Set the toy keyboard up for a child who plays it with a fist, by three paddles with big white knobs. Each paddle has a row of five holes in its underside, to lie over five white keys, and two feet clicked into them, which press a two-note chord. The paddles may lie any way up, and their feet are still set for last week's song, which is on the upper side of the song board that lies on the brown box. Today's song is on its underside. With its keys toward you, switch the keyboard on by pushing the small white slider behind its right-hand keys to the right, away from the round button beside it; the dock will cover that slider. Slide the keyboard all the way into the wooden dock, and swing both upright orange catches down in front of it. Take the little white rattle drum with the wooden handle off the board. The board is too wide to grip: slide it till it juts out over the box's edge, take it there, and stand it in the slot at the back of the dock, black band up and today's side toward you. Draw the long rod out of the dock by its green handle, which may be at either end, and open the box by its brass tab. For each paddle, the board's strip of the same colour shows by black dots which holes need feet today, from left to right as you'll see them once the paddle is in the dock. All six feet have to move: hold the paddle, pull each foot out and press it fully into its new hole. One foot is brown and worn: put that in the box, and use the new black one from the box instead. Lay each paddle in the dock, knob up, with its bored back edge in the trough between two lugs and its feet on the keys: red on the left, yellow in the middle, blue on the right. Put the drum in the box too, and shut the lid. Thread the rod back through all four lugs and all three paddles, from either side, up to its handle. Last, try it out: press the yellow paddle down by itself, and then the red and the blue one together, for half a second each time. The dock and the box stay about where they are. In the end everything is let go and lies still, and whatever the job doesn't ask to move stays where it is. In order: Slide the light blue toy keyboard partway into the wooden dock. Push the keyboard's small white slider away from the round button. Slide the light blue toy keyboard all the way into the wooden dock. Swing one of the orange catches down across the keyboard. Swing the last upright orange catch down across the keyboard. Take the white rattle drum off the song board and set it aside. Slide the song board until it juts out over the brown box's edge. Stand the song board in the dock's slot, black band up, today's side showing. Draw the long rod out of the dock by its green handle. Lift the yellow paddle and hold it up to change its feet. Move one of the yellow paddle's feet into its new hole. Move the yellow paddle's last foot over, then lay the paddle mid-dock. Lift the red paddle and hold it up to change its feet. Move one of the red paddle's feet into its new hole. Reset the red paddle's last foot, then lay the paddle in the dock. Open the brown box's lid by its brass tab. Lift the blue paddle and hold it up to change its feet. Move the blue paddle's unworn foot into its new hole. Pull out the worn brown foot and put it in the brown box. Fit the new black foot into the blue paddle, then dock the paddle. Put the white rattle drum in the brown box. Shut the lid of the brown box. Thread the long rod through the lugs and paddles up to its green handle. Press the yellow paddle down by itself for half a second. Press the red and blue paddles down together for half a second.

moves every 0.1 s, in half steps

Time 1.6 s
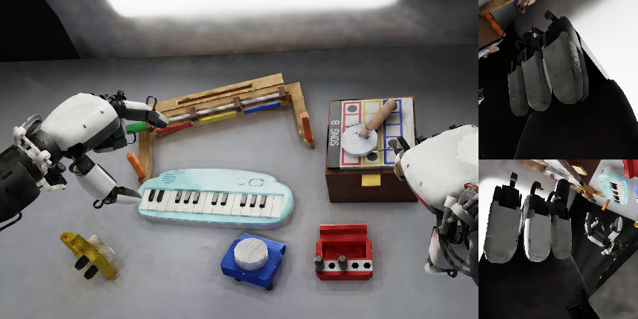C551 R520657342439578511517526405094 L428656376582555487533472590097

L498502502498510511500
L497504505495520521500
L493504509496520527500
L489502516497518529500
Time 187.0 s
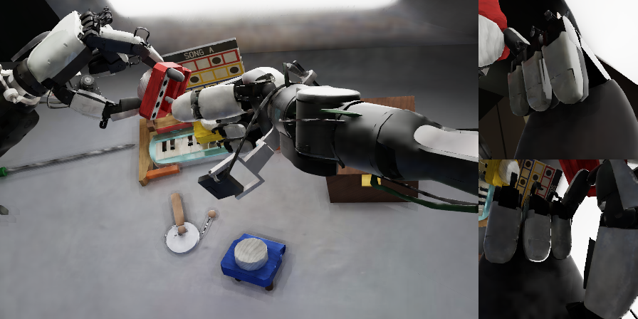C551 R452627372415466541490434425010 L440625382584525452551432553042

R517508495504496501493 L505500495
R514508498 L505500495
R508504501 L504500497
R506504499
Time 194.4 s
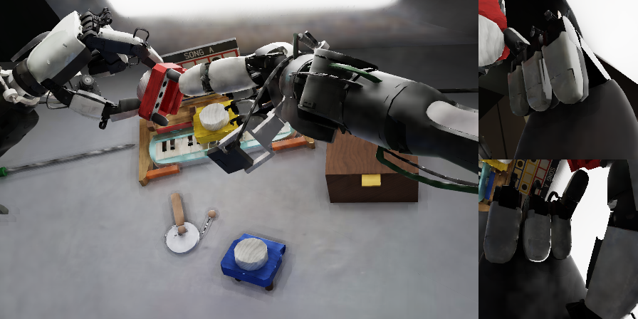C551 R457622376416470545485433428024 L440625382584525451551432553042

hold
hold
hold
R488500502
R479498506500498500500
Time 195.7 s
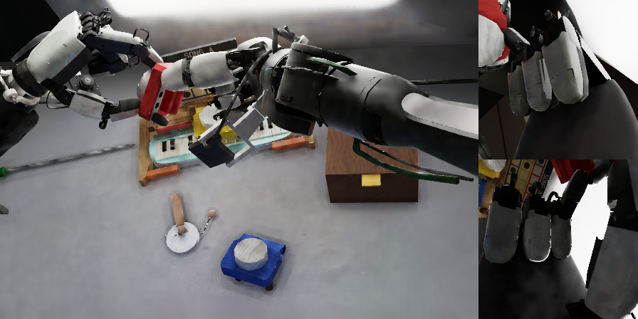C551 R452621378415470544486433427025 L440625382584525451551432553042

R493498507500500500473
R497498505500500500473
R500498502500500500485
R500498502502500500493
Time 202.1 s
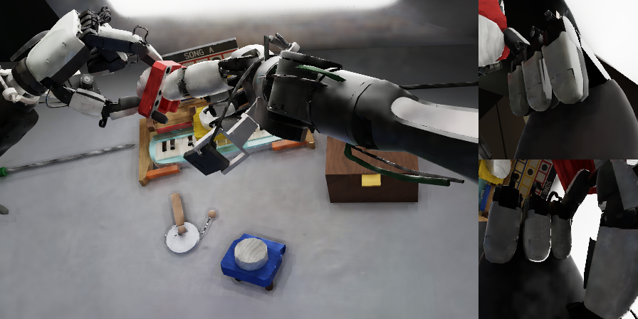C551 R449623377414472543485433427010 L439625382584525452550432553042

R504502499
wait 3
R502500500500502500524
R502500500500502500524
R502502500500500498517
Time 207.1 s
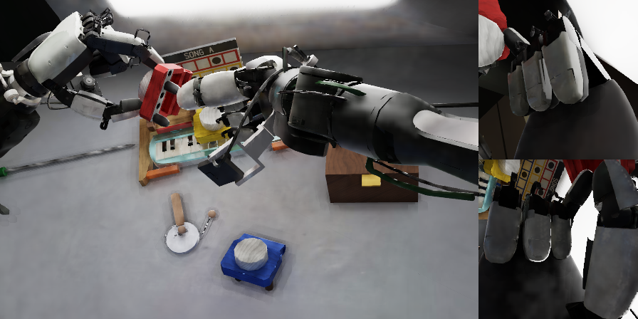C551 R454625374415471544486432428004 L440625381584525451551432553042

R513504494
R508502497
hold
hold
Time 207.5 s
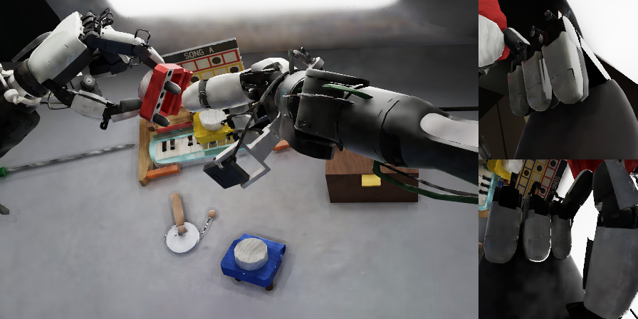C551 R455626374415471545486432428004 L440625381584525451551432553042

hold
L493510509510500512490
L487522516520500525490
R502500500500500500525 L486528523525500530490
R500500500500500500525 L486526523526500532490
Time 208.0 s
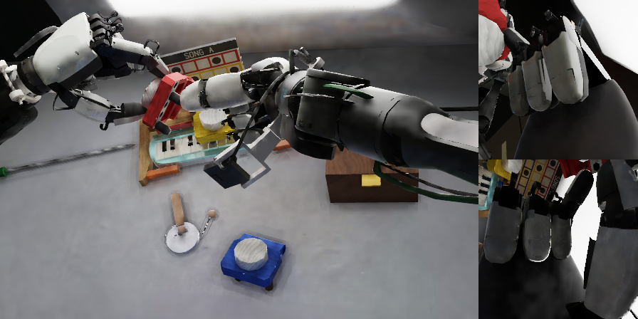C551 R455625374415470545486432428012 L439631384577545455563435543042

R530506495506492487520 L488524522526500532490
R557512490510486474513 L488524522525502530490
R553504501508494485509 L491514516515500518490
R560502504508496486506 L494516513515500518490
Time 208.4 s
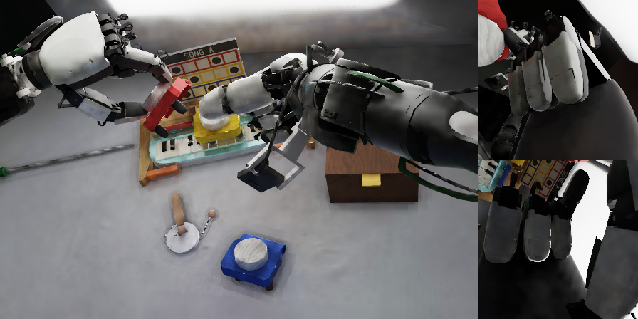C551 R463628371408481535483438423023 L437635387567564462574441533042

R566508495510488476505 L496524511520502525490
R548504498506494485505 L495516509515502518490
R555500501508496486505 L495516509513502518490
R566508493512486476505 L492524514520502525490
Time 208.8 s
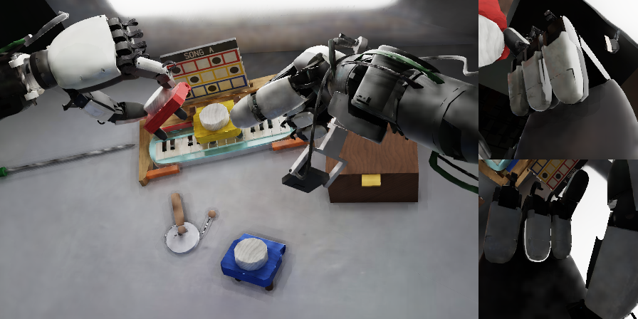C551 R472631368403494524483446418024 L436639389556577470583450525042

R548502498508492485500 L494518511515500518490
R555500503508496486500 L495516509515502518490
R564508495510488476500 L492522514520502525490
R546502498508494486500 L494516511515500518490
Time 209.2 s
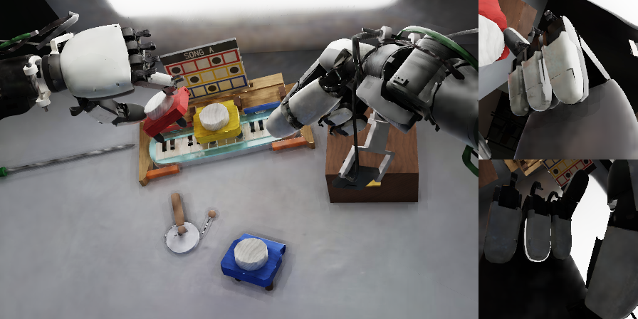C551 R483633367401507516483454413024 L435644392543588480590460518042

R549498502506498489500 L495516509513500518490
R552506495509490480500 L494520511516502520490
R548506496507492483500 L496520511516502520490
R531498501503500493500 L498524511518502521490
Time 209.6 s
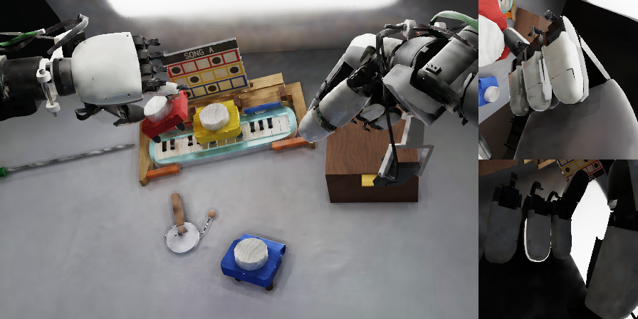C551 R491635365402518510483460410024 L433647394531595490595470514042

R513494504 L501524508520502523490
R503496504 L503522506516502520490
L502518502508502511490
L501514504505500505490
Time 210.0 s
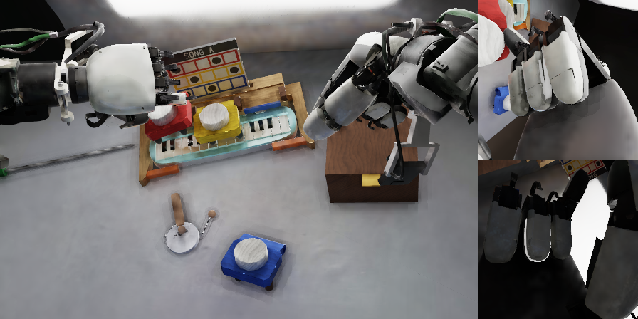C551 R492634365402518511482460410024 L434651396521598498597479510042

L497518505503500506490
L495518505503500506490
L496520503503500506490
L494520503503500506490
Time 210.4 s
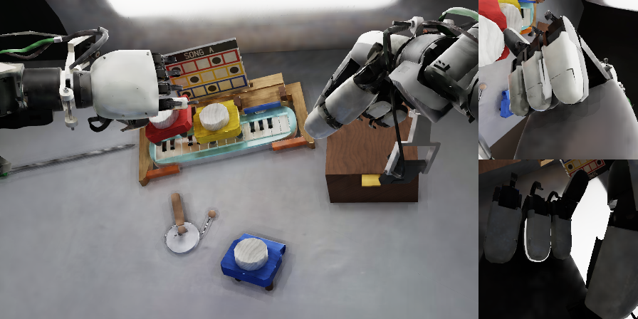C551 R493634366402518511482460410024 L433653396518598501598482509042

L496512503
L496506501
L496504501
L498502500
L498502500
hold
L498510502500498502490
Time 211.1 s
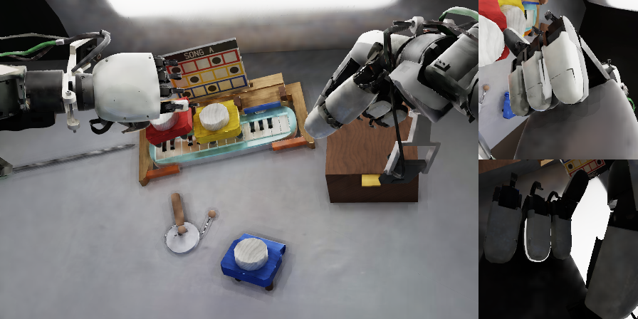C551 R493634366402518511482460410024 L433654396517598501598483510042

L498518502
L500522500
L500524498
L489516498
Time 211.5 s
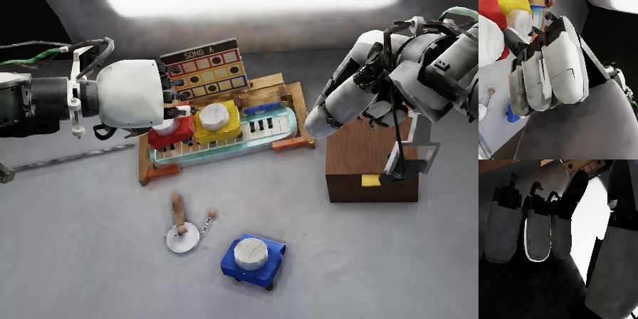C551 R493634366402518511482460410024 L433658397517599502598483510042

L481506497
L491506495500500510490
L502510498499500518490
L510510500499500520490
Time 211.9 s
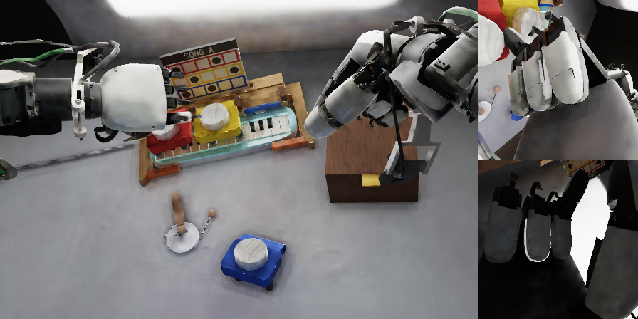C551 R493634366402518511482460410024 L432659396511599500599489510042

L510508500500500514490
L507508505502500510490
L505510505501500508490
L505512505501500506490
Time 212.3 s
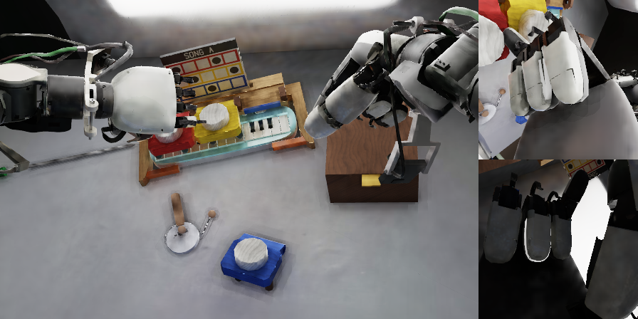C551 R493634366402518511482460410025 L433662396503600500599497510042

L503508506
L501504506
L501502504
hold
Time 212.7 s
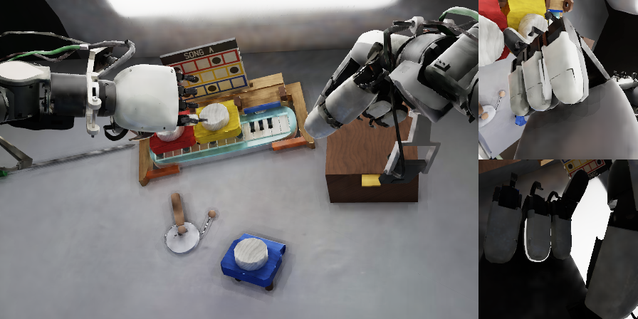C551 R493634366402518511482460410025 L433662397502600500599498511042

hold
hold
hold
hold
R504498497491510510522 L500502500500500500521
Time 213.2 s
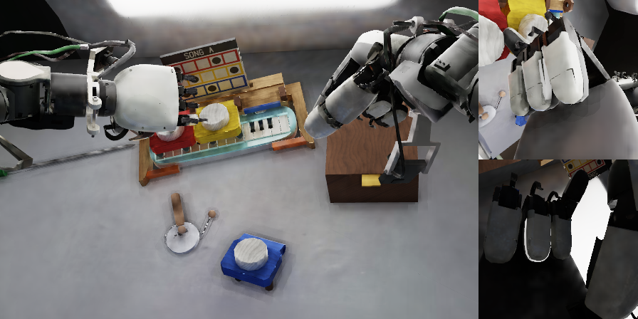C551 R493634366402518511482460410025 L433662397502600500599498511042

R509496494483520521522 L500502500500500500521
R513498492480524524517 L494474499500498500517
R519502491477526522511 L487446498500498500511
R515502491481522519508 L463436506502488500508
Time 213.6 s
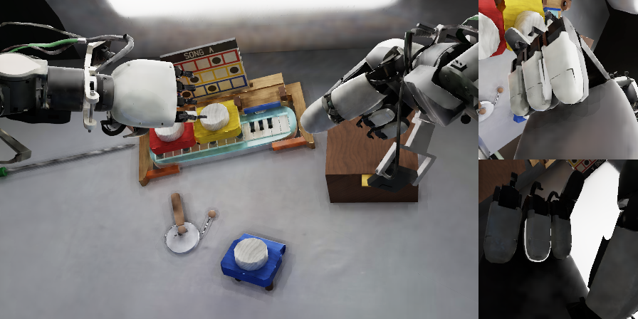C551 R493632365403504525477446419040 L433659396500600499599500511050

R511502492483518517507 L438444515502476500506
R511502492484516515506 L428458516502472502505
R509502494484516515505 L423462515502472502505
R509502494485518517505 L423460513502472500505
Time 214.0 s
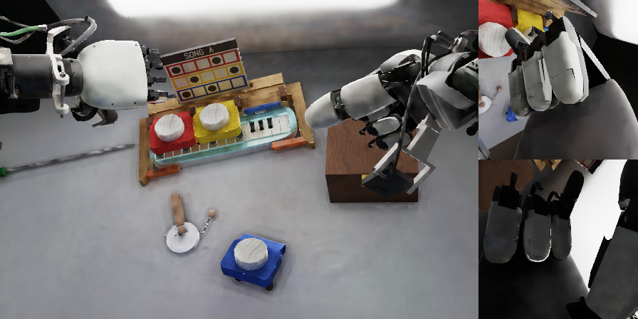C551 R495632365408494538475434429042 L421650399501600499596499529052

R509504492484516515505 L425462511502474500500
R509504490484516515505 L423462513502472500500
R507504493483516517500 L423462513502472500500
R507504491484514515500 L427462512502474502500
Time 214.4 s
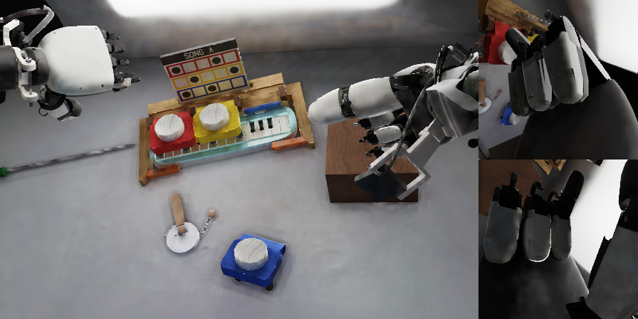C551 R496632364414487549476424439042 L408644401501600499589500546052

R507504493484516515500 L427462512502472502500
R509504494484518515500 L427460512502472500500
R507506493484516515500 L429462512502474500500
R505506491484514515500 L427464512504474501500
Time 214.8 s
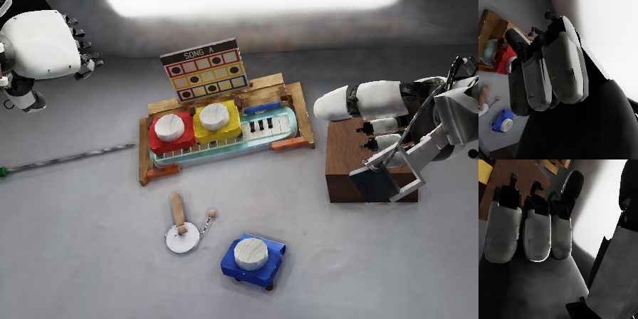C551 R497632364422483561479416450042 L395638403501600498579500562052

R505506491485514517500 L425464513504474501500
R505506493485516517500 L423464513502474500500
R503506495489510508500 L449474509502482500500
R503504493486512511500 L476486504502494500500
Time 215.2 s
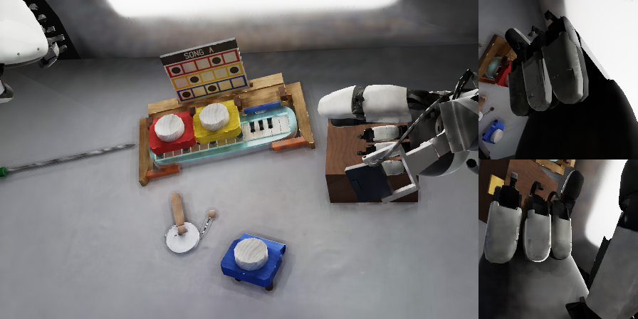C551 R498632363430482569483410459042 L384633405500600500569500572052

R505504493479518520500 L492496499
R507508491475522522500
R509510490473524521500
R507510491475522520500
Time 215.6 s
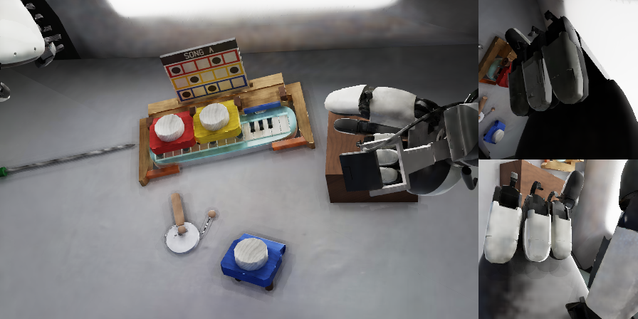C551 R499633363445484582493403476042 L384633405500600500569500572052

R504510489475522520500
R505512491473524521500
R502512489473522521500
R502514489473522521500
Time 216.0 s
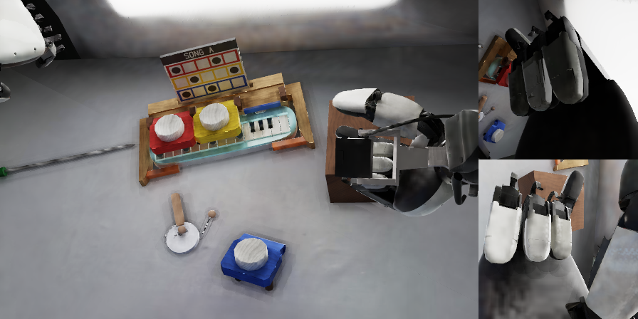C551 R500634362462492592506400494042 L384633405501600500570500572052

R505514491473524521500
R503514491475524520500
R500514490475522520500
R496516490473522521500
